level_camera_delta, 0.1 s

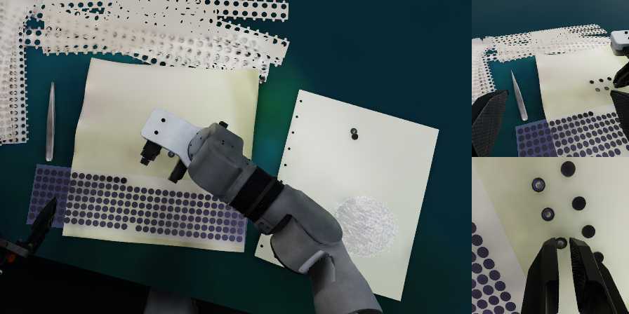R -76 847 155, -31 94 15, 46 1 89, 10. L -279 707 80, 38 31 87, 92 -6 -38, 82. Camera 864, 0 98 17, 100 0 0

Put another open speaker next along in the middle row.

R499500500500500500515 L500500500
